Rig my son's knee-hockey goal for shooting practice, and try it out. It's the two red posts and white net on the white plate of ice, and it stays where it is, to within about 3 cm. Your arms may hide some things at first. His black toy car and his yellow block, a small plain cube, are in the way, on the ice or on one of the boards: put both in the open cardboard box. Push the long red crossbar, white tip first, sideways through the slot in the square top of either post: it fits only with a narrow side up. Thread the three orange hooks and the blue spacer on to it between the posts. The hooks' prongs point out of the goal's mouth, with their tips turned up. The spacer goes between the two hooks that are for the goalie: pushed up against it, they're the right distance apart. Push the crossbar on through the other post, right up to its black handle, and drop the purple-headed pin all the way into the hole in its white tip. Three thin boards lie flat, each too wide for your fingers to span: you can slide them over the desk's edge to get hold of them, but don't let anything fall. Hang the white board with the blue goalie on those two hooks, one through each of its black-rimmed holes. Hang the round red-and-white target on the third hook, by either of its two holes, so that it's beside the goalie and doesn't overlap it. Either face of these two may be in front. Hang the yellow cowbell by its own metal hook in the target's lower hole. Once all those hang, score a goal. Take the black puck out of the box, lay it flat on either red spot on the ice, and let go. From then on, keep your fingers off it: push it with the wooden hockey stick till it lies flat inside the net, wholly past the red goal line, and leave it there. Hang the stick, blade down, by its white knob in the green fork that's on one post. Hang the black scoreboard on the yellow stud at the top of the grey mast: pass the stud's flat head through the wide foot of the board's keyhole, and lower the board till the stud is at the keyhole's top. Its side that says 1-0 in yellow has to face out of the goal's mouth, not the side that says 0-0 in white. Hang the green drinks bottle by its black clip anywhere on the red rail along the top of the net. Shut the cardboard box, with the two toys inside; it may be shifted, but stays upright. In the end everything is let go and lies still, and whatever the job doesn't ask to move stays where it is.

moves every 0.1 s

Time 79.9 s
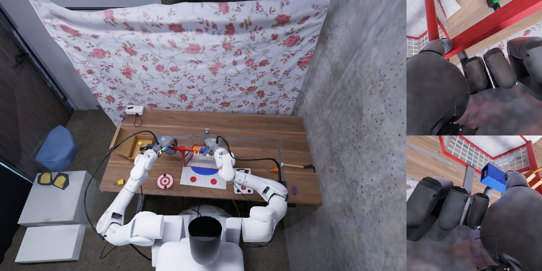C555 R498792424475596508485504401030e589772348 L453796429527595514494487599009e386776309

R522466512505501499500
R539473523508503495500
R551481531511504492500
R561493530511505490500
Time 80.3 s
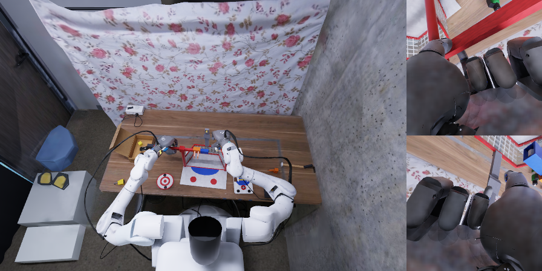C555 R514781433482596521482518403030e597766346 L453796429527595514494487599009e386776309

R564502524509505488500
R566512518506505486500
R567517515505506485500
R568524510503506483500
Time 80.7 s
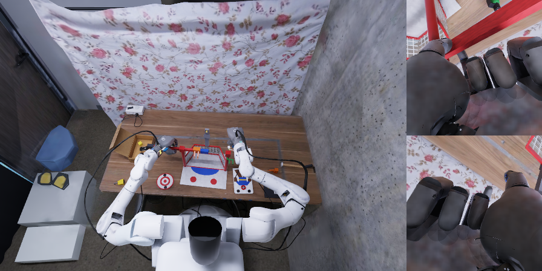C555 R538784441502595531481531407030e608761337 L453796429527595514494487599009e386776309

R566527505501505483500
R564532500498505483500
R563535497497505482500
R560539492495504482500
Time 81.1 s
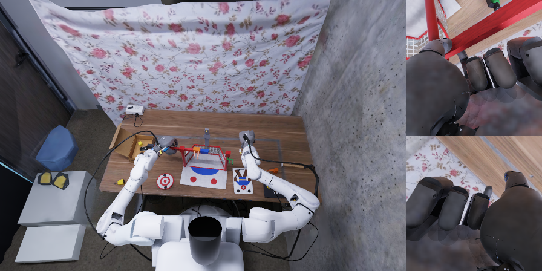C555 R563796441527592529484534408030e615756329 L453796429527595514494487599009e386776309

R558541489493504483500
R556543486492503483500
R554544483491503483500
R552546479489503484500
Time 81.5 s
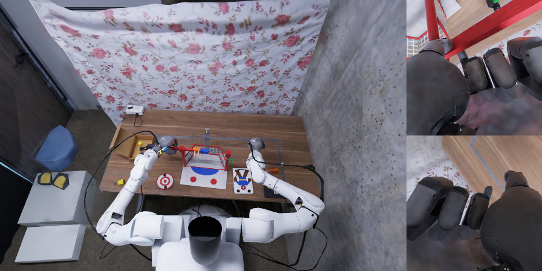C555 R584812436548586518487527405030e618753324 L453796429527595514494487599009e386776309

R549546478488503485500
R547546476487502485500
R545547474486502486500
R539543473487502489500e499510492
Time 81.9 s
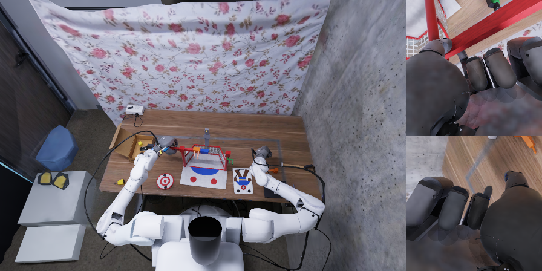C555 R601829426565576502489512401030e619754321 L453796429527595514494487599009e386776309

R532538474488502491500e498511492
R520528480492502494500
R512519486495501496500
R505508494497500498500
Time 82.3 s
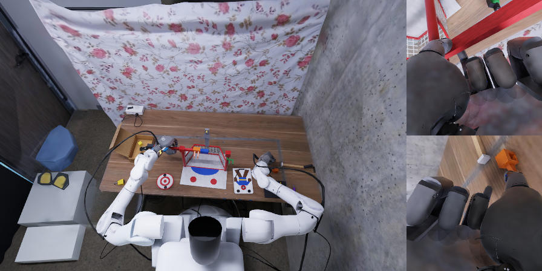C555 R609838420570571494488503401030e618756320 L453796429527595514494487599009e386776309

R502504497
hold
hold
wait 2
R501507499
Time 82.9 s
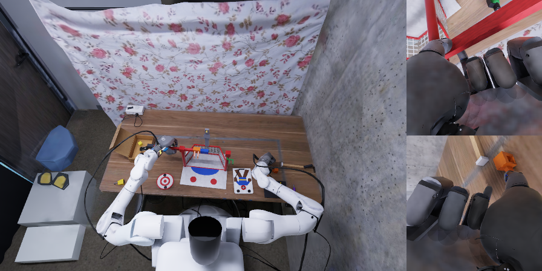C555 R609839420571570493488502401030e618756320 L453796429527595514494487599009e386776309

R501513499
R503522498
R504529497
R507526496500500500495
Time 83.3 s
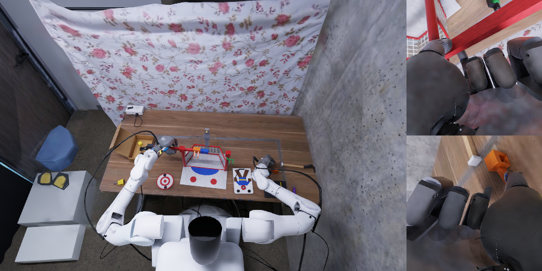C555 R610847420571570494488503401030e616760320 L453796429527595514494487599009e386776309

R508520496500500500495
R509514497500500500493
R509511497500500500495
R505507497500500500477
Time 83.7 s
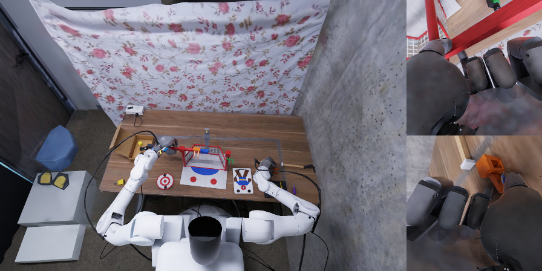C555 R613852419571570494489503401013e616762319 L453796429527595514494487599009e386776309

R502503498500500500479
hold
R501501499
R501501498
R501501498
R501501498
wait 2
R500492499
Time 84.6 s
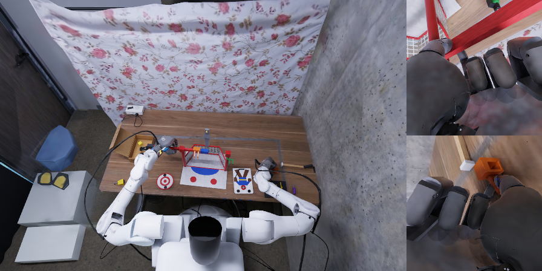C555 R614852418571571494489503401004e616761319 L453796429527595514494487599009e386776309

R500482499
R495464502501498500498
R490450505502496501498
R475441507502491502498
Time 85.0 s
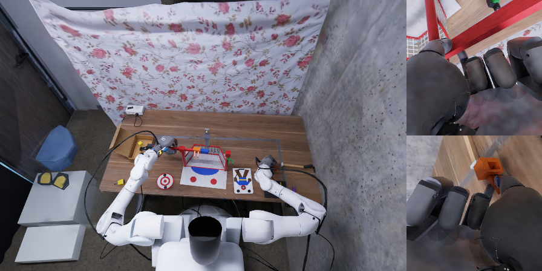C555 R610840417569572496492502400004e620753317 L453796429527595514494487599009e386776309

R465438506503487502498
R457439507504484502498
R455442507503484502498
R452443507503483502498
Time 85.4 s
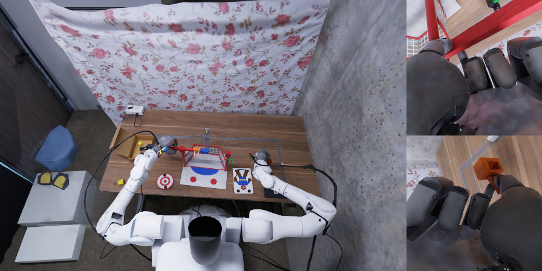C555 R592818418566574511513503401004e624741314 L453796429527595514494487599009e386776309

R451443508505482503498
R449448505505482503498
R447457497502481503498
R444458497503480502498
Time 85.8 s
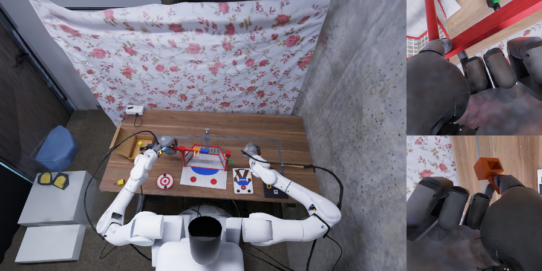C555 R572799420557576531538509408004e624738312 L453796429527595514494487599009e386776309

R446457499504480502498
R442458499504478503498
R442454502506477503498e495525511
R438461500506475503498e492537516
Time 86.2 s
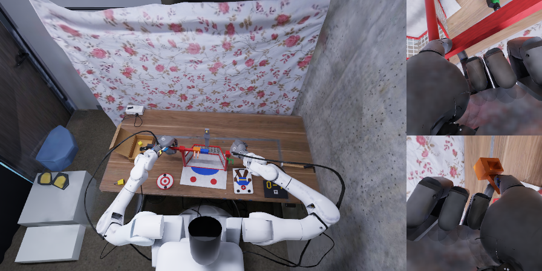C555 R548785418542576549566512425004e623741315 L453796429527595514494487599009e386776309

R435468498506473504498
R435482496506469502498
R438493497507468501498e484528526
R449516499506469500498e482531522
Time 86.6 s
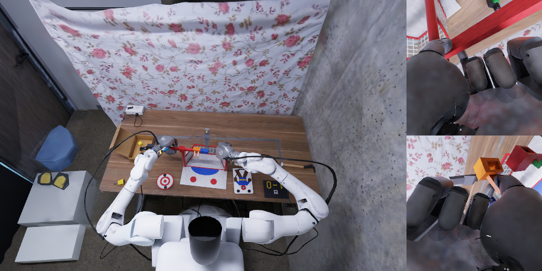C555 R523783416514572568591517462004e618751324 L453796429527595514494487599009e386776309

R456533500505470499498
R469540502502478498498
R474536505501485499498
R480517506501493500498
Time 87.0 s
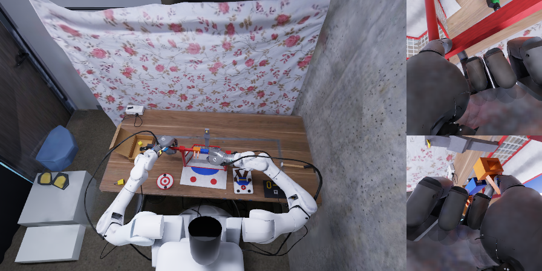C555 R512796416497570572598516489004e613760329 L453796429527595514494487599009e386776309

R483503502
R490495503
R496496502
R499497503
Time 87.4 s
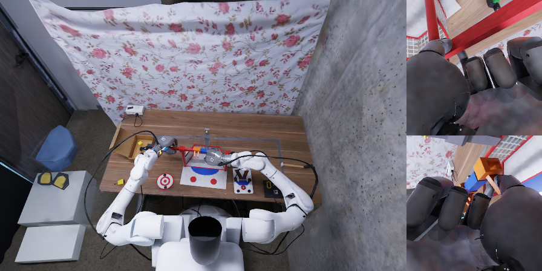C555 R508798417495570571598516491004e610763332 L453796429527595514494487599009e386776309

R500498502
R500498502
R500498502
R500498502
R500498501
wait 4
R496499500500501499498
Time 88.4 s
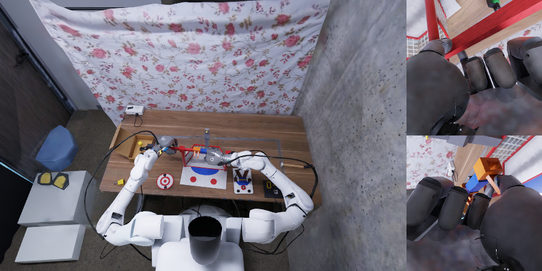C555 R508797417496570572598516490004e610763332 L453796429527595514494487599009e386776309

R492499500
R491499499
R493500499
R493500500
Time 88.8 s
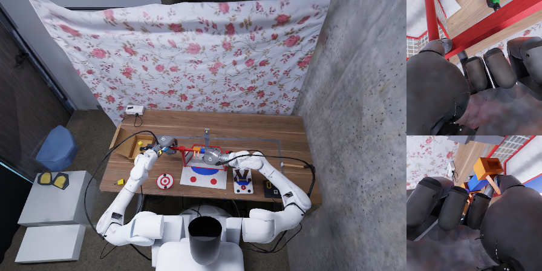C555 R506797417496569572598515490004e608764334 L453796429527595514494487599009e386776309

R493500500
R493500500
R493501500
R493501500
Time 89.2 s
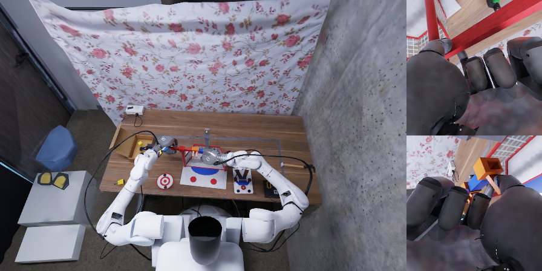C555 R503797418496569572598515490004e606765336 L453796429527595514494487599009e386776309

R496500500
hold
hold
hold
R495500500
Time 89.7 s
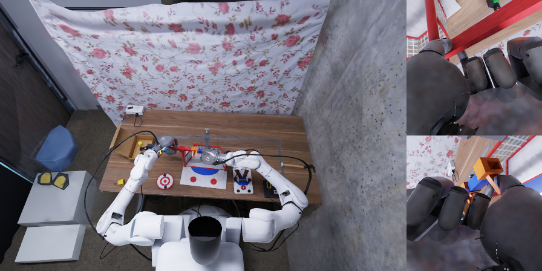C555 R502797418497569572598515490004e606765336 L453796429527595514494487599009e386776309

R491500500
R489500500
R492500500
R493500500
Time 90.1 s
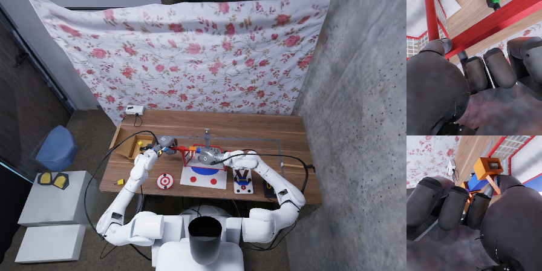C555 R499797418497569572598515490004e603766338 L453796429527595514494487599009e386776309

R493500500
R492500500
R493501500
R496501500
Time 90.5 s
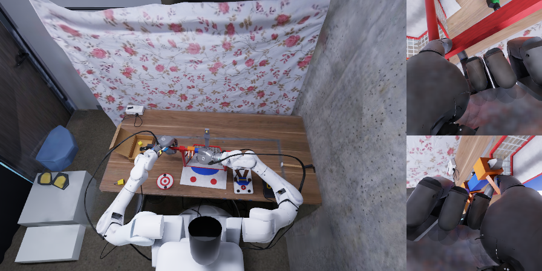C555 R496797418496569572598516490004e602767340 L453796429527595514494487599009e386776309

hold
hold
hold
R500500500500500500520 L500500500500500500525
R500500500500500500520 L500500500500500500525
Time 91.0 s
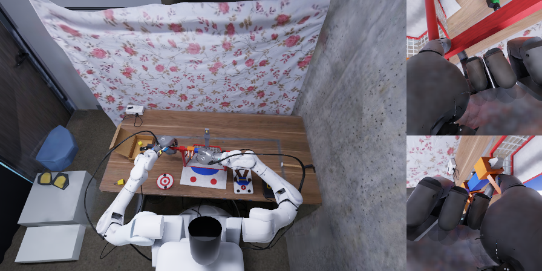C555 R496797418496570572598516490012e602767340 L453796429527595514494487599018e386776309

R501500500500500500512 L500500500500500500516
L500500500
hold
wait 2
R501493497 L498493499
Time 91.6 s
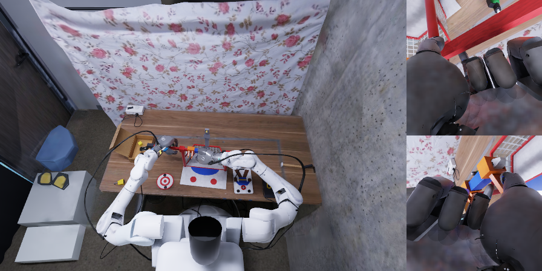C555 R496797418496570572598516490019e602767340 L453796429527595514494487599028e386776309

R500485493 L496486498
R506473491500502501500 L490474498
R513465490499504503500 L485465497
R533466496497511508505 L469460499
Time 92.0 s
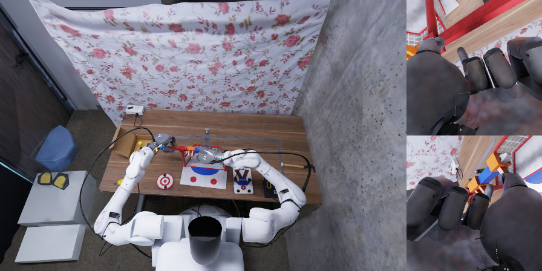C555 R499786414496571570597520485020e606763337 L449786427528595513495488599028e384773309

R551472501494516511505 L457460500
R564485504492518511506 L443469503500499501507
R566491505491517512500 L440476504500499501507
R568498506491517511506 L437490507500498501508
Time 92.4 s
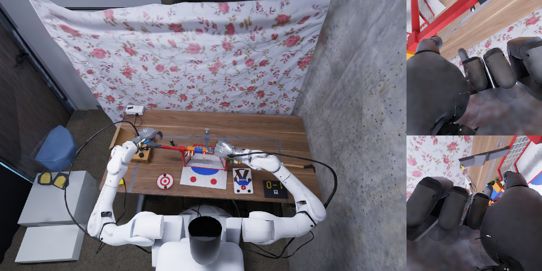C555 R522775415496577564586535462027e618755319 L429775428527595513496487599034e380768308

R570503508490518511500 L438501509500498501505
R568508507490517511505e502516459 L450515508499499500505
R568509508490517512500e495527467 L462522508
R565507509490517514505 L477519505
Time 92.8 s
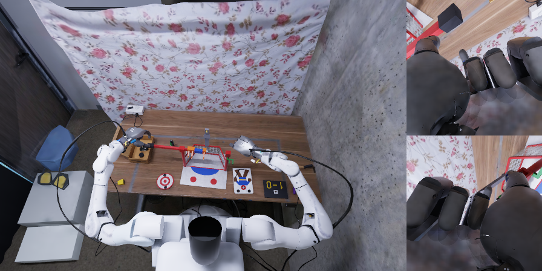C555 R548775419497583555568542440032e620757304 L412780432527595513496487599039e378766307

R566505511491517514500 L485514503
R565505511491517514506 L494505501
R565505511490518514505 L497502501
R557503509491517513505
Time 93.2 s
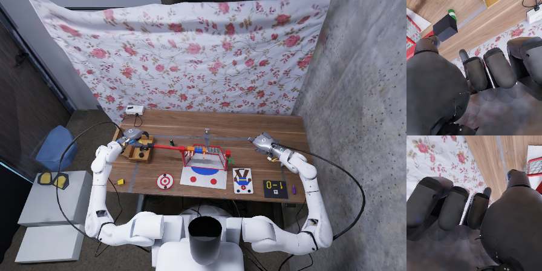C555 R573775423492589546543545421039e620760298 L409782432527595513495488599039e378766308

R550501508493516512500
R534501505495511508500
R522501503496507505500
R509501501498503503500
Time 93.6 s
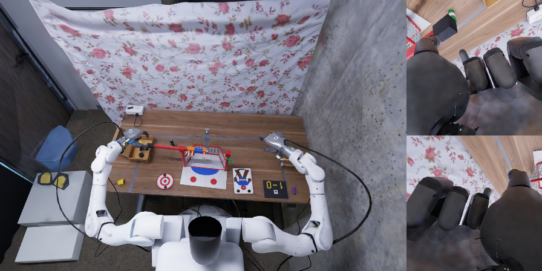C555 R585775425488590541527543414040e619761296 L409782432527595513495488599039e378766308

R504501500
hold
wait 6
L503509500500500501500
L506518501499500502500
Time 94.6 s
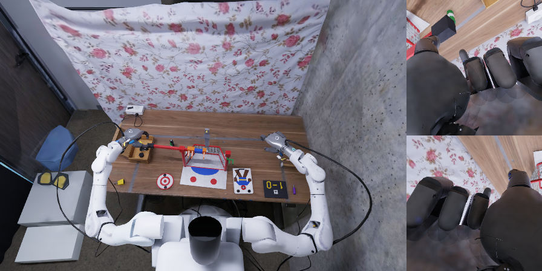C555 R586775425488590541526543414040e619761296 L409784433525596513495487599039e379766308

L509526501498500502500
L510528502499500502500
L509523501499500501492
L507518500499500500492
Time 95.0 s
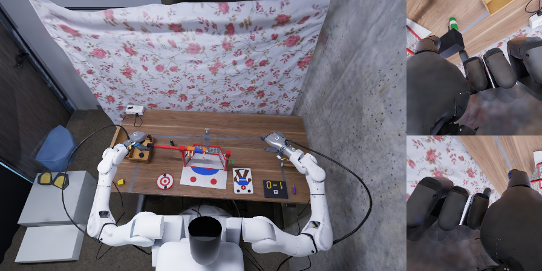C555 R586775425488590541526543414040e619761296 L412793434523597512495489599037e380768307

L503509500500500499463
L502504499500500499467
L501502499500500500486
L501501499500500500486
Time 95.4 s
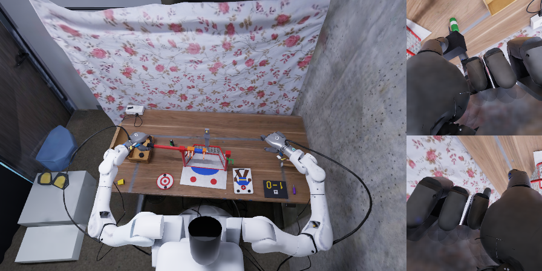C555 R586775425488590541526543414040e619761296 L413795434523596513495488599018e380769307

L501501499500500500486
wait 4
L505502500
L510504500
L518503499
L523502498
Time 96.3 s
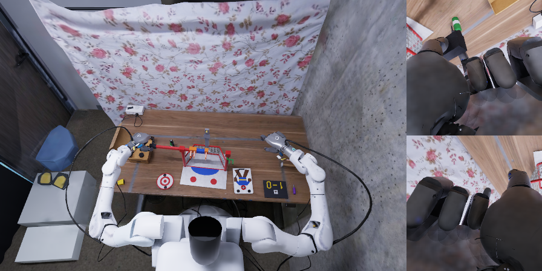C555 R586775425488590541526543414040e619761296 L417796433523597513495488599018e381770306

L525500498
L525500498
L525500498
L526499497
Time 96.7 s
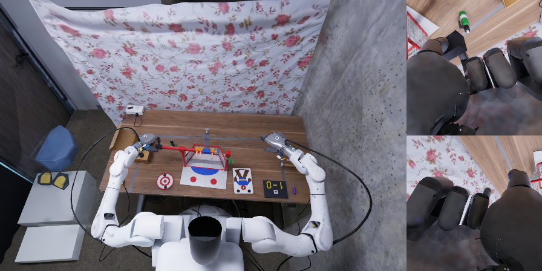C555 R586775425488590541526543414040e619761296 L426796432523597512495488599018e383773306

L525499497
L526499498
L521499499
L517499499
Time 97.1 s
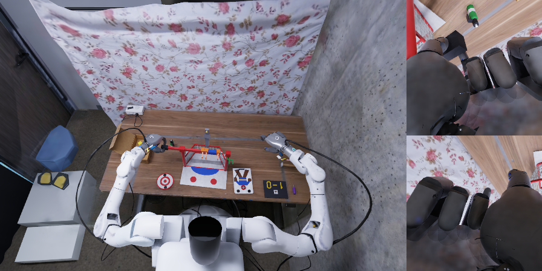C555 R586775425488590541526543414040e619761296 L434796431523597512495488599018e384775307

L508499500
L504499500
hold
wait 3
L504500500
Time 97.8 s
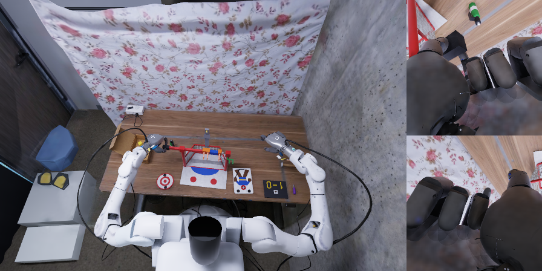C555 R586775425488590541526543414040e619761296 L437796431523597512495488599018e385775307

L508500499
L511500499
L511499499
L509499499
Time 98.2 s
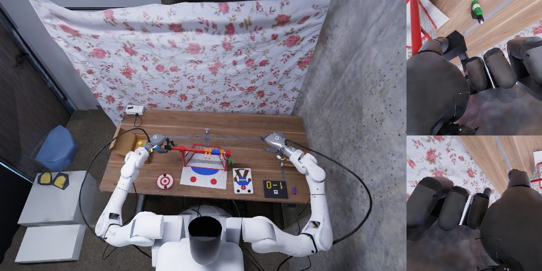C555 R586775425488590541526543414040e619761296 L440796431523597512495488599018e385776308

L508500499
L507500499
L508500499
L506499499
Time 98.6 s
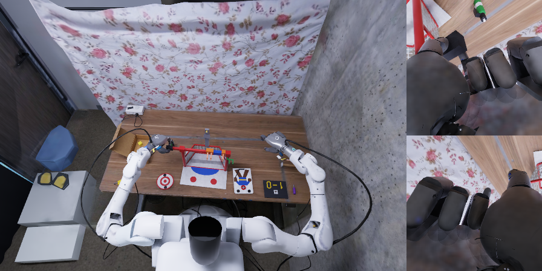C555 R586775425488590541526543414040e619761296 L443796430523597512495488599018e386776308

L504499500
hold
hold
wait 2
L505500500
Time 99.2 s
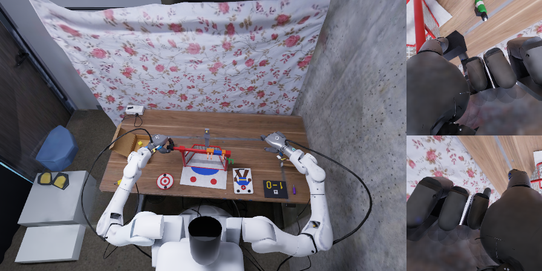C555 R586775425488590541526543414040e619761296 L444796430523597512495488599018e386777309

L510500499
L514500499
L514499499
L509499499
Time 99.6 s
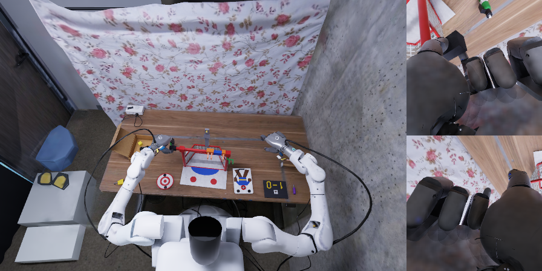C555 R586775425488590541526543413040e619761296 L448796430523597512495488599018e387778310

L508500499
L508500499
L509500499
L506500500
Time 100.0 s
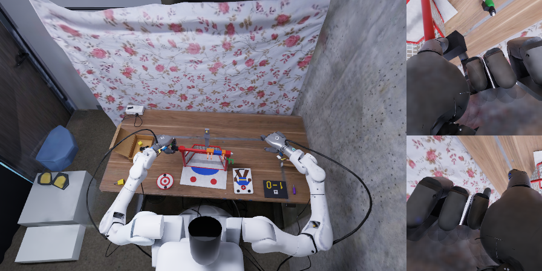C555 R586775425488590541526543413040e619761296 L451796430523597512495488599018e388778310

L506499500
L506499500
L508500499
L505500500
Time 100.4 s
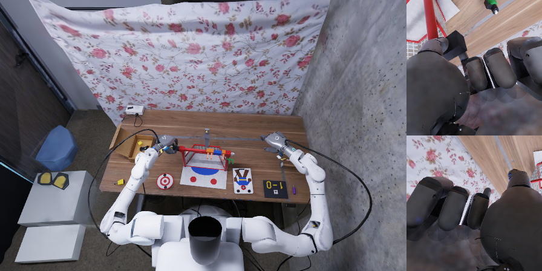C555 R586775425488590541526543413040e619761296 L453796429523597512495488599018e389779311

L502500500
hold
hold
R504503498499504500500
R507506496499509500500
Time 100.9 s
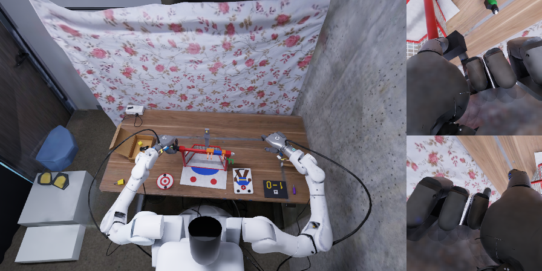C555 R587776425490591541522542412040e618763293 L453796429523597512495488599018e389779311

R513514489497518500500
R517521483496525500500
R519525477495528501500
R519527475494529502500
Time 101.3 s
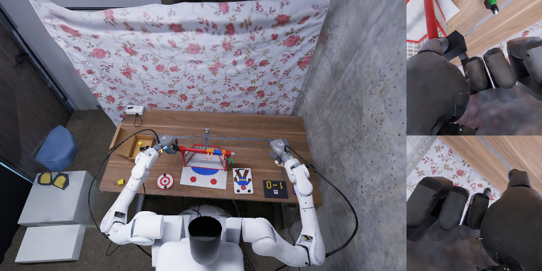C555 R597783419505593537488537408040e612772283 L453796429523597512495488599018e389779311

R522527474494530503500
R521528474494529504500
R523529474494529504500
R524530475494529505500
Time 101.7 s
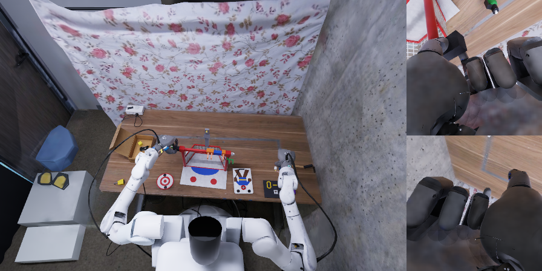C555 R610794408515596524447528420040e605779277 L453796429523597512495488599018e389779311

R525532475495529506500
R526532476495529506500
R528535476495529506500
R530536478496529506500
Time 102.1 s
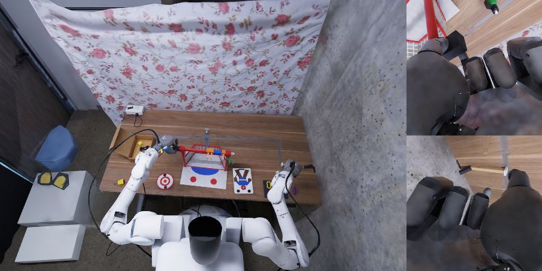C555 R623808396515598510416518450040e598786281 L453796429523597512495488599018e389779311

R529537480497527506500e491511520
R528537482497526507500e456533521
R531540481497527506500
R528551479500531511500e429536535
